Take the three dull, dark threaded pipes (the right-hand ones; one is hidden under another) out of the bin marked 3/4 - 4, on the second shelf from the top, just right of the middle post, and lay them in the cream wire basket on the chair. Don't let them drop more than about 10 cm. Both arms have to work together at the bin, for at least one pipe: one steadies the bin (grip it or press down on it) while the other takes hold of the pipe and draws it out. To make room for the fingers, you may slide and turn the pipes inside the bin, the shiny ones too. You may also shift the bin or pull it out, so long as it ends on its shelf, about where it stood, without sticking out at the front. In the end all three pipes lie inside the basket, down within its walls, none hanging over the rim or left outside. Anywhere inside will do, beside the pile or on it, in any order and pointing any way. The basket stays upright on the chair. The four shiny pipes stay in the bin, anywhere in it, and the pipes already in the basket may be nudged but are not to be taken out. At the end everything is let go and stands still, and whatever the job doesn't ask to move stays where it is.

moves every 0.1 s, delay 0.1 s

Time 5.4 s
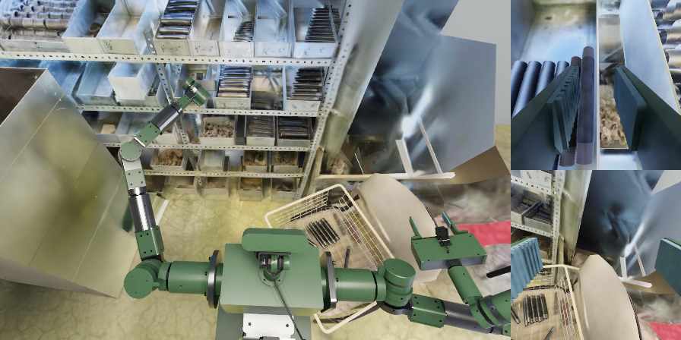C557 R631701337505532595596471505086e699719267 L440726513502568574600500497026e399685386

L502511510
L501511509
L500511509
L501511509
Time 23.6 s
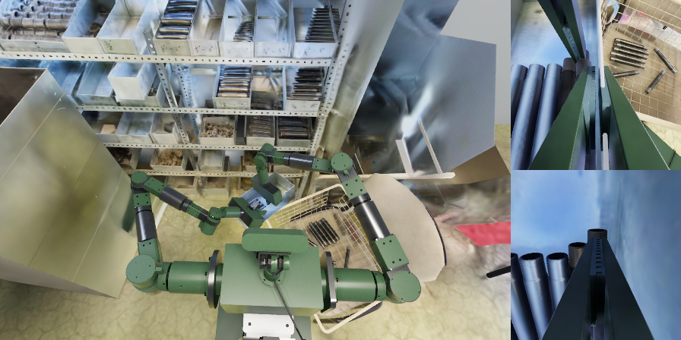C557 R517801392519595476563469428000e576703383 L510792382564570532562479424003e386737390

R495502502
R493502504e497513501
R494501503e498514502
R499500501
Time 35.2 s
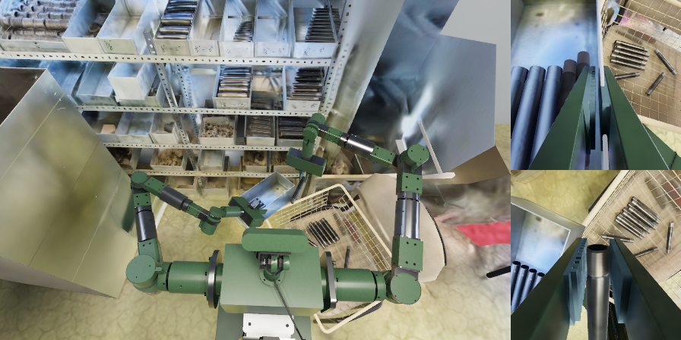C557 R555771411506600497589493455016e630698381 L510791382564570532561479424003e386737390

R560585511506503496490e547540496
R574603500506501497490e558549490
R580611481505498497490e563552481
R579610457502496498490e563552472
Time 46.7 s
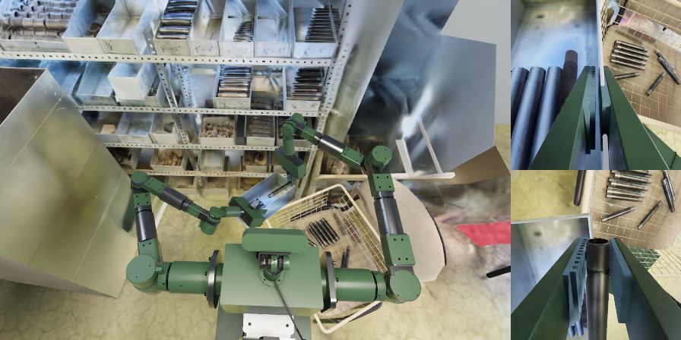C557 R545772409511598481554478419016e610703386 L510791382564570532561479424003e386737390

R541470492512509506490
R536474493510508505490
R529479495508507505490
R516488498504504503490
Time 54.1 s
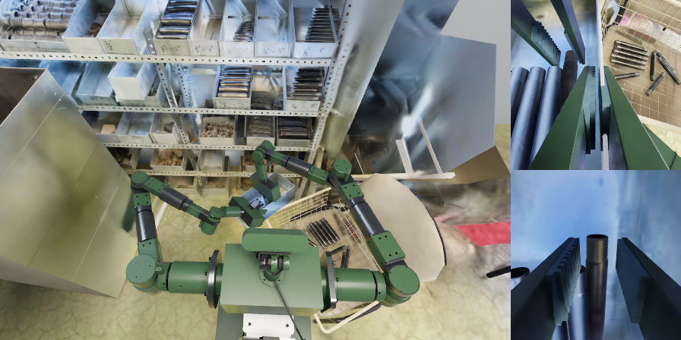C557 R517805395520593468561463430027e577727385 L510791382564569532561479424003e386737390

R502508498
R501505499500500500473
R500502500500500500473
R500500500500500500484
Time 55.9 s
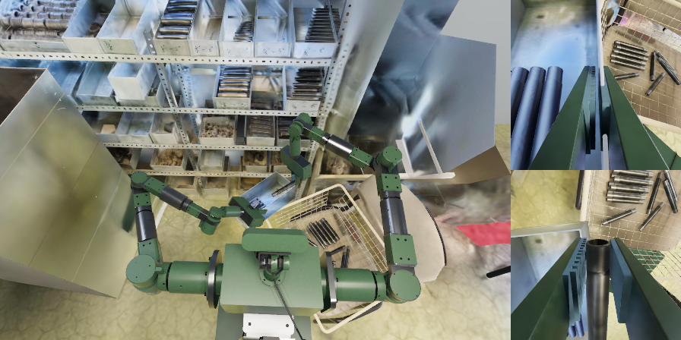C557 R550771409509598485552483416016e617704385 L511791382564569532561479424003e386737390

R537473491511508506490e560487485
R532478495509507505490
R517487498505504503490
R505496500
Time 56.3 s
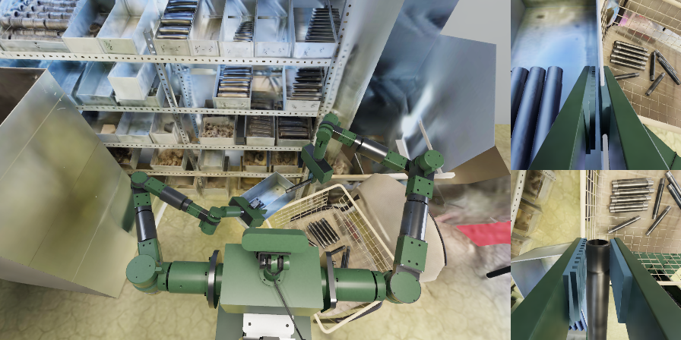C557 R562761406501600498544497410016e637699380 L511791382564569532561479424003e386737390

hold
hold
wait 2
R505512504e505506500
R522547512502504499490e520524498
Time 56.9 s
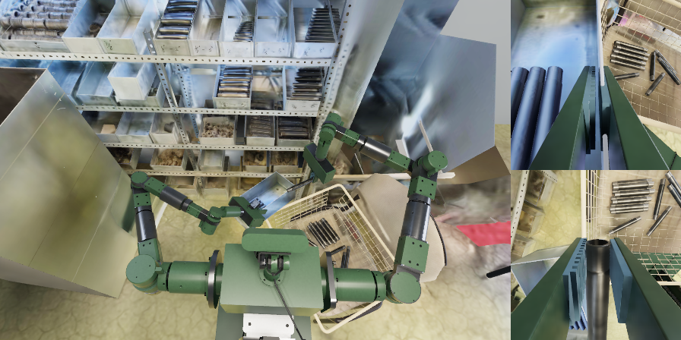C557 R562763406500600498544498410016e642702378 L511791382564569532561479424003e386737390

R545590516504507498490e539545493
R565624505504507498490e554561484
R577642481503504498490e562567471
R578640454e561563460
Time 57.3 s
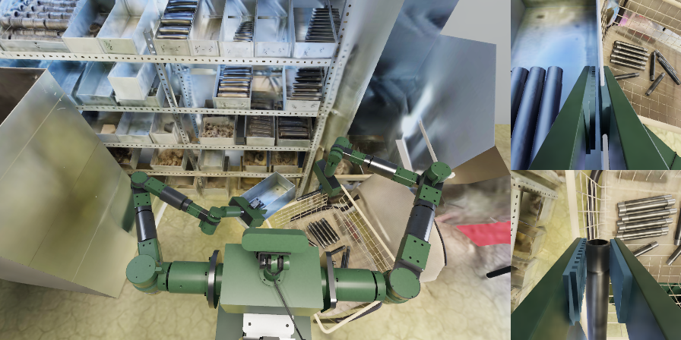C557 R587811408504600505537504407016e658720370 L511791382564569532561479424003e386737390

R572627426498498500490e556555453
R559602411496495502490e549541451
R542570418495496503490e536527458
R524537446497498502490e521514473
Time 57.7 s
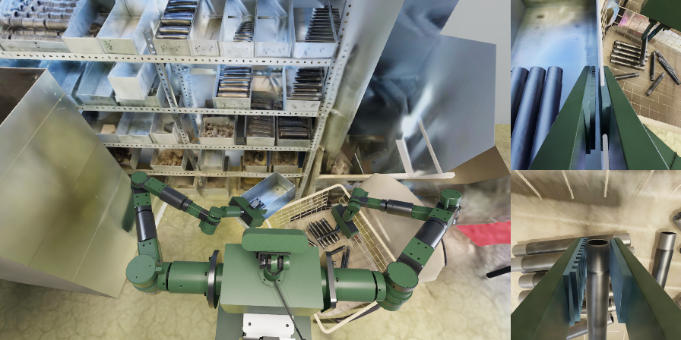C557 R610855374501600501542501409016e677738354 L511791382564569532561479424003e386737390

R510513478e508505489
R502503495
hold
hold
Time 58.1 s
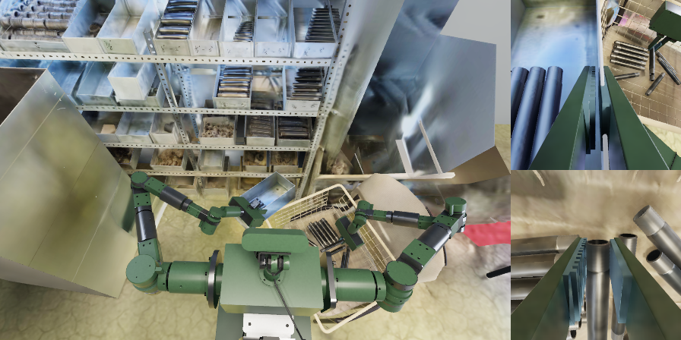C557 R611857369499600502542502409016e681741349 L511791382564569532561479424003e386737390

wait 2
R501501499499500500514
R501501499499500500511
R501501498500500499508
R500500500
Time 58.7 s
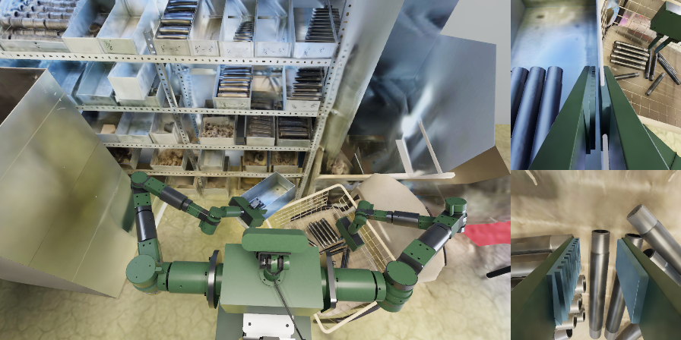C557 R612857369500600501542501409027e681741349 L511791382564569532561479424003e386737390

R500500500
R500503499
R500500500
R501499500
R501498499
hold
R500480499
R501461498
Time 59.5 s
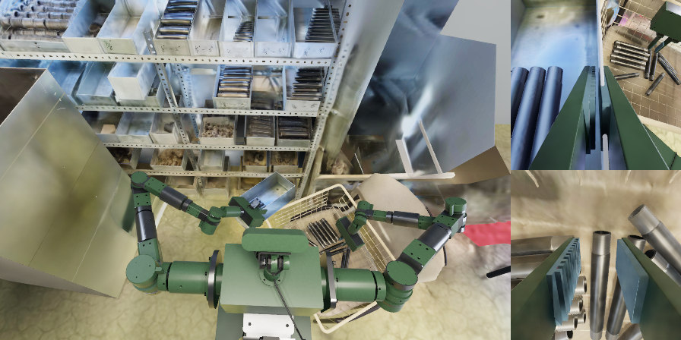C557 R612854367500600500542500409027e682738348 L511791382564569532561479424003e386737390

R502450500
R501446501
R500445502
R501445502
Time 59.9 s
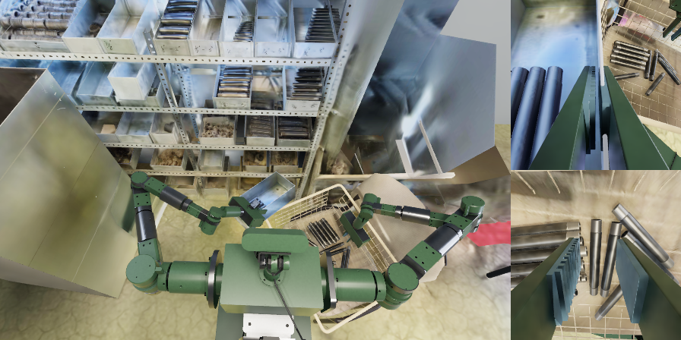C557 R612831367500600500542500409027e685727344 L511791382564569532561479424003e386737390

R501447502
R500451502
R500473501
R500494501
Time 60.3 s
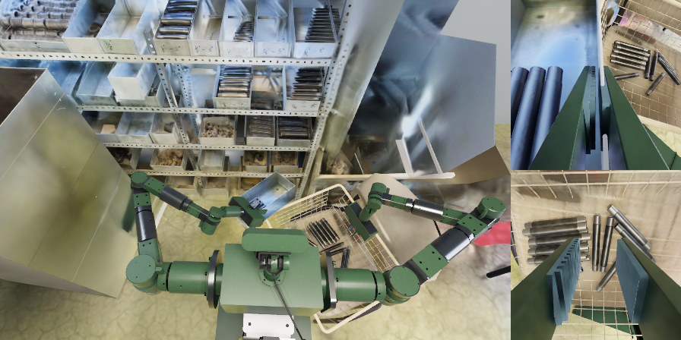C557 R612813367500600501542501409027e688719341 L511791382564569532561479424003e386737390

hold
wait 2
L497500504501499500498e498499500
L490498513502497502498e495488499
L480493525503495506498e491473499
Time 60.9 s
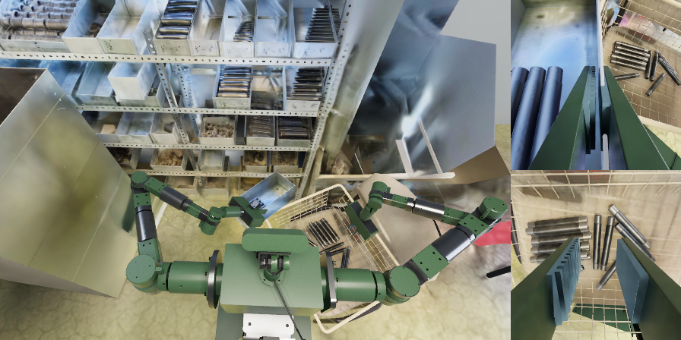C557 R612813367500600501542501409027e688718341 L510791384563570534562480424003e385733390

L469487537504492508498e487459497
L460480544505490509498e483449493
L451471551506487510498e480439488
L446461552506485509498e480436482
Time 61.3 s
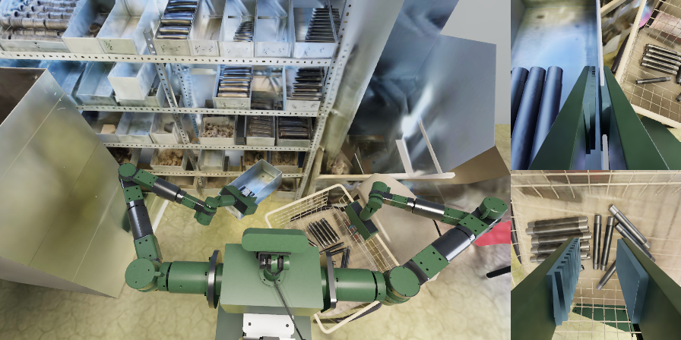C557 R612813367500600501542501409027e688718341 L494783401548574546574493434003e379714387

L442451549506483508498e478434474
L439443544506481507498e478435468
L439437536506481504498e478439461
L441433527505482501498e477444455
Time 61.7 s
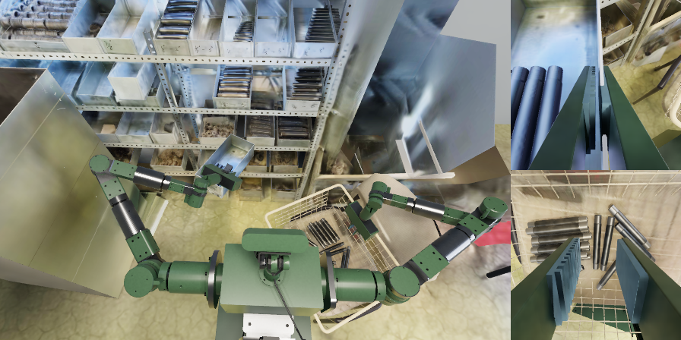C557 R612813367500600501542501409027e688718341 L469761421526574562590506456003e369688375

L444431519505482499498e478450451
L451435509505483498498e481460453
L458441502504486497498e483468455
L465449498503489496498e485475458
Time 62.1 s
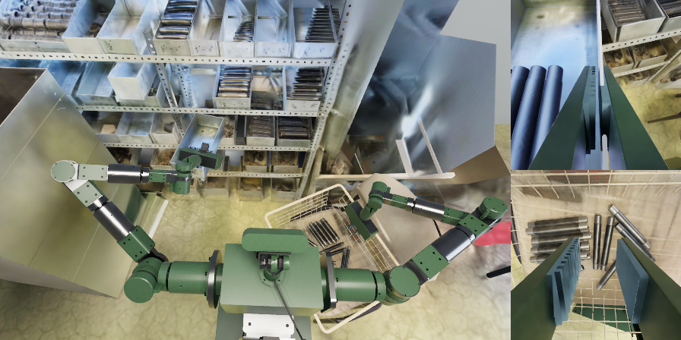C557 R612813367500600501542501409027e688718341 L448735426511570571598505480003e360670357

L473459495502491496498e488482465
L481470494502493496498e491489475
L489482496502496498498e494494484
L496493499e498498494
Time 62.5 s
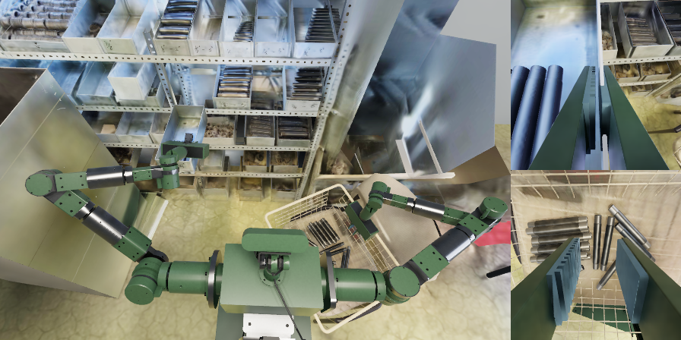C557 R612813367500600501542501409027e688718341 L439722425507567573600500490003e356664345

hold
hold
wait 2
L500499502e500501500
L500498508499500500498e502500503
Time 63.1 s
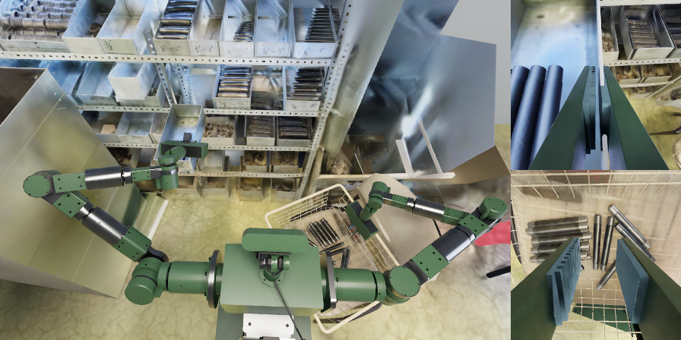C557 R612813367500600501542501409027e688718341 L439721425507567574600500491003e356664345

L501496517e506499508
L503494525499499500498e510499512
L504494532498499500498e514499517
L504494537498499500498e516500519
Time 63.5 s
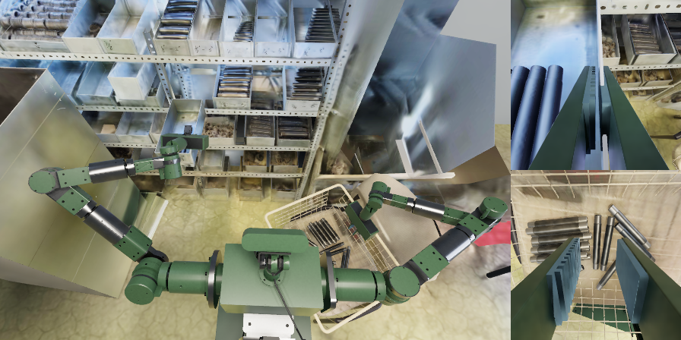C557 R612813367500600501542501409027e688718341 L440719435506569572600499492003e360664349

L504494544498498500498e520500523
L505495547e522501525
L505495552498499500498e524504527
L504496555498498499498e527506529
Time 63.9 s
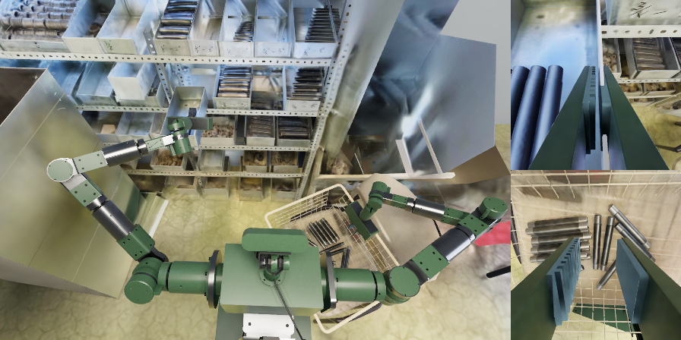C557 R612813367500600501542501409027e688718341 L442716453505570571600500494003e367664357

L504498554e528508529
L504500556e530511530
L503502556499499500498e532513530
L504503552e532515529
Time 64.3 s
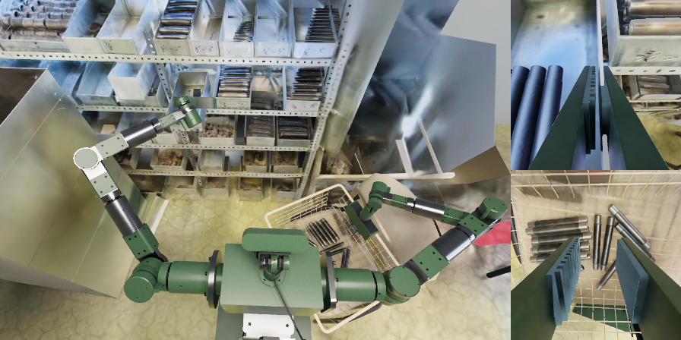C557 R612813367500600501542501409027e688718341 L443715479503571570600499496003e381669370

L504505550500499500498e531517527
L503506548501499499498e531518525
L502507542e528518521
L501508539502500500498e528519520
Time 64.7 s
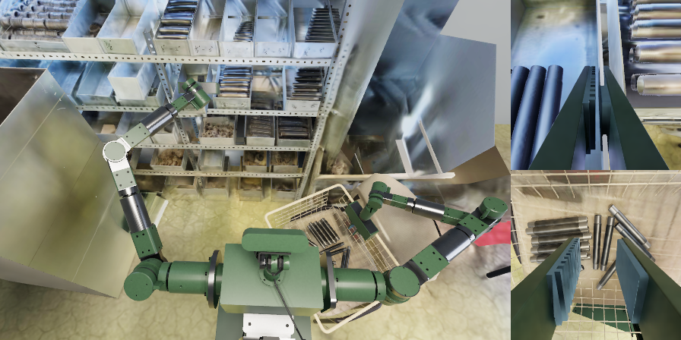C557 R612813367500600501542501409027e688718341 L445717500503571570600499497003e395676381

L501508536e526520518
L501508529502500500498e525518515
L501508524e521516512
L500507520502500500498e519516510
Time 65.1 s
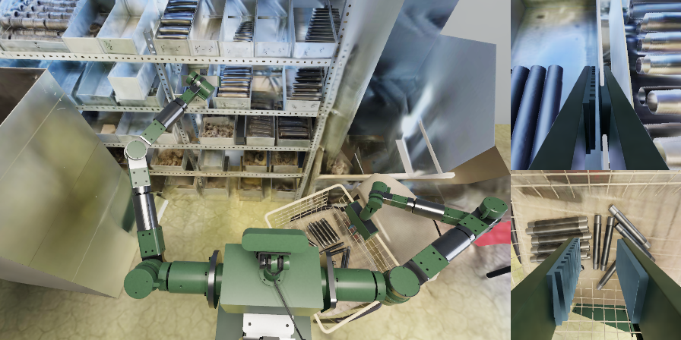C557 R612813367500600501542501409027e688718341 L445720513503569572600499497003e405683387

L500505516e515513508
L500504512e513510506
L501502507e508505503
L502501502e502502501
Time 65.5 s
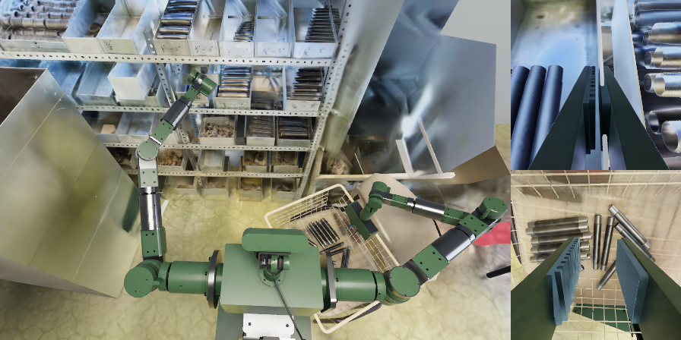C557 R612813367500600501542501409027e688718341 L445722518503568573600499497003e410688389

hold
hold
hold
hold
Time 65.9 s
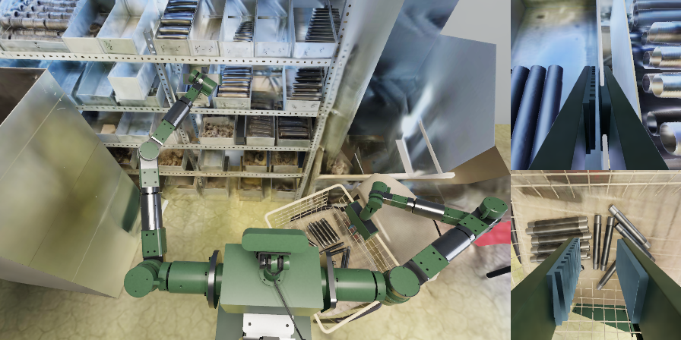C557 R612813367500600501542501409027e688718341 L445722518503568573600499497003e411688389

L497504501
L494509502
L494512502
L493511501
L494511501
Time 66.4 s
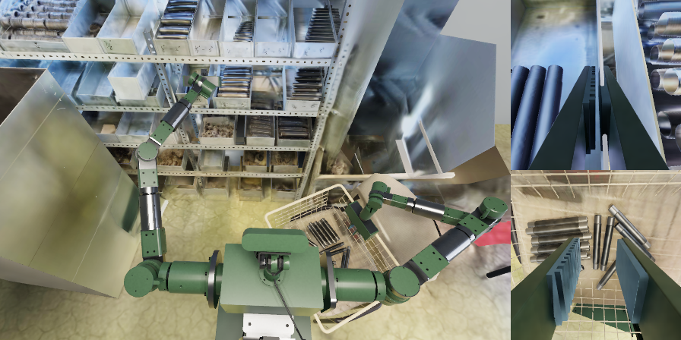C557 R612813367500600501542501409027e688718341 L444726518503568574600500496003e408689390

L494512501
L495511501501499500498
L497511500
L498510500
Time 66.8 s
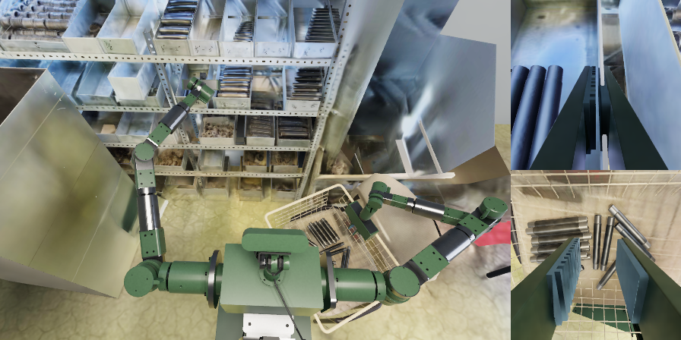C557 R612813367500600501542501409027e688718341 L442731519502567574600500497003e406691390

L498511500
L499507500500499499522
L500503499500499499522
L500502499499499499513
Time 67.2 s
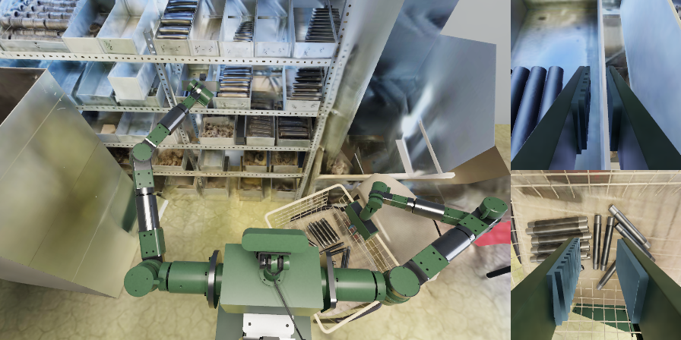C557 R612813367500600501542501409027e688718341 L441731519502566575600501496024e404691390

L500502499
L501503499
L500503499
L500492494
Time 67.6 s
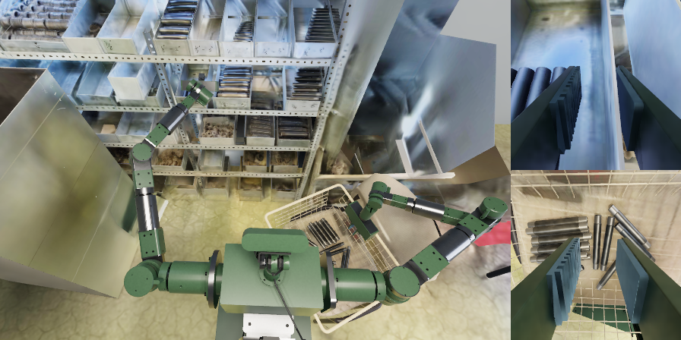C557 R612813367500600501542501409027e688718341 L440731520502566575600502496024e403689389

L500481488
L499471480
L499466473
L500469466
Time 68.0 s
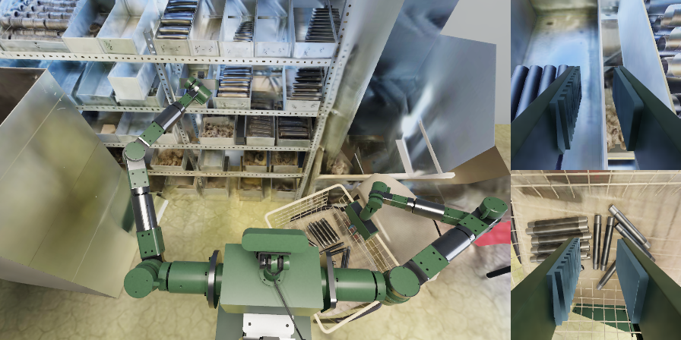C557 R612813367500600501542501409027e688718341 L441720511502566575600501496024e398683385

L499471462
L500473461
L499473463
L499479469
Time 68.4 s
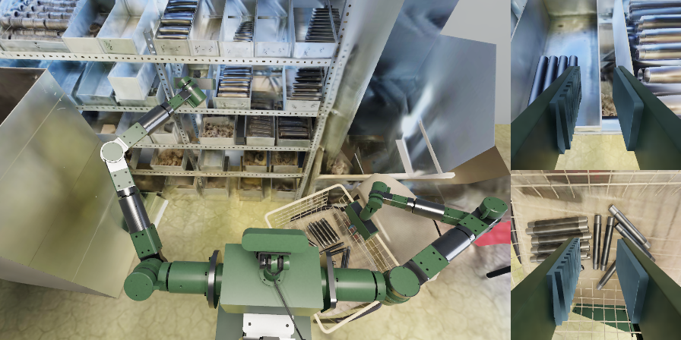C557 R612813367500600501542501409027e688718341 L440708495502566575600501496024e389672377

L499483476
L499491487
L499499496
L500502499
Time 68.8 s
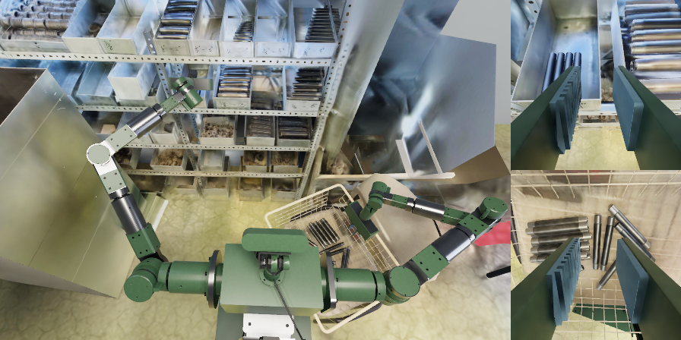C557 R612813367500600501542501409027e688718341 L440703489502566575600501496024e385668372

L500502500
L500502500
L500502499
L500503499
L500502499
L500502499
L500502499
L500502499
L500503500
L500503500
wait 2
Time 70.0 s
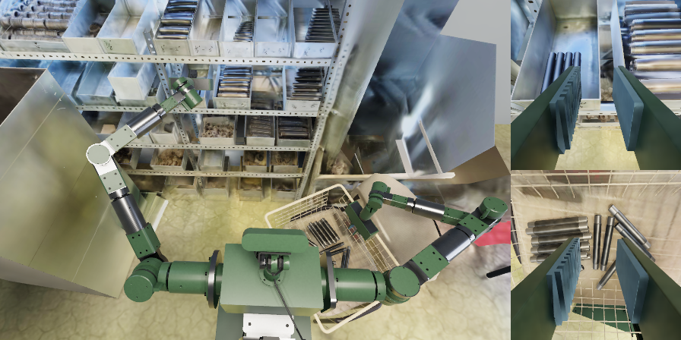C557 R612813367500600501542501409027e688718341 L440703489502566575600501496024e385668372

hold
hold
hold
hold
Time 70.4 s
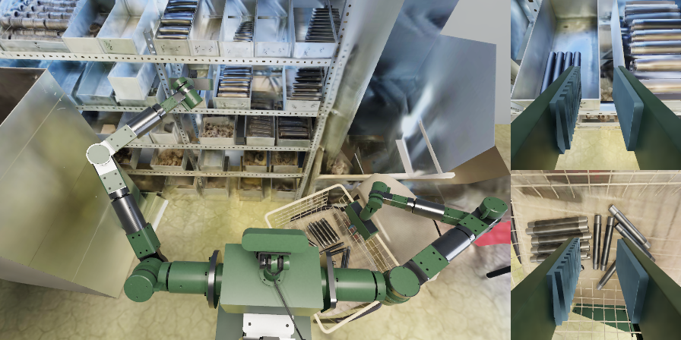C557 R612813367500600501542501409027e688718341 L440703489502566575600500497024e385668372

hold
hold
hold
hold
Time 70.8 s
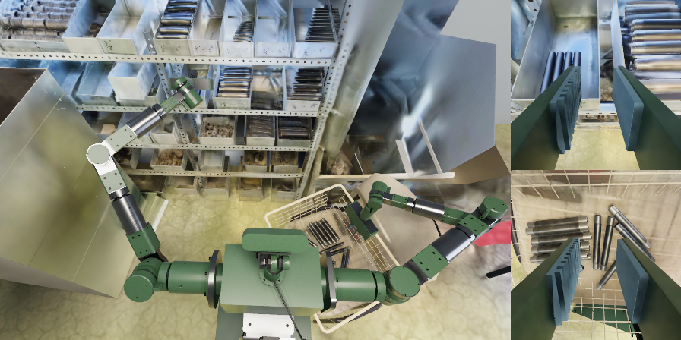C557 R612813367500600501542501409027e688718341 L440703489502566575600500497024e385668372

hold
hold
hold
hold
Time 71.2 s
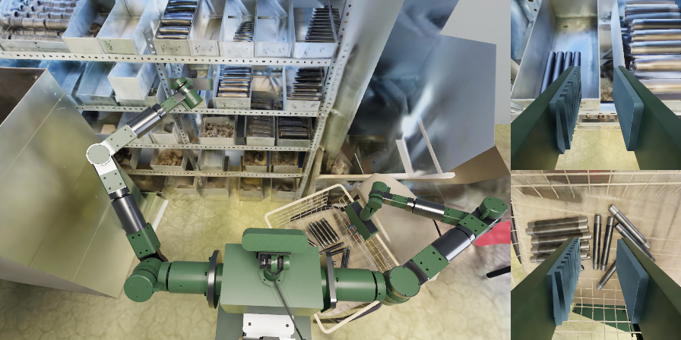C557 R612813367500600501542501409027e688718341 L440703489502566575600500497024e385668372

done
